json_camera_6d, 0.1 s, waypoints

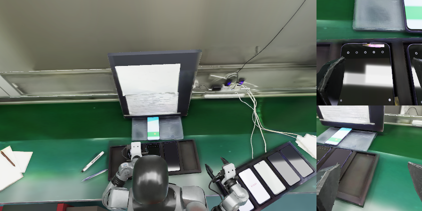R 267 270 915, -40 -59 71, 92 -30 27, 80. L -113 249 1080, -5 -28 96, 100 -6 4, 79. Camera 1086, -2 -56 -83
{"right": {"position": [0.267, 0.270, 0.915], "rotation": [-0.058, -0.753, -0.656, 0.916, -0.302, 0.266], "gripper": 0.080}, "left": {"position": [-0.113, 0.249, 1.080], "rotation": [-0.046, -0.958, -0.284, 0.998, -0.058, 0.036], "gripper": 0.079}}

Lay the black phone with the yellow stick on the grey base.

{"right": {"position": [0.267, 0.270, 0.915], "rotation": [-0.058, -0.753, -0.656, 0.916, -0.302, 0.265], "gripper": 0.080}, "left": {"position": [-0.120, 0.257, 1.078], "rotation": [-0.052, -0.958, -0.282, 0.997, -0.064, 0.035], "gripper": 0.080}}
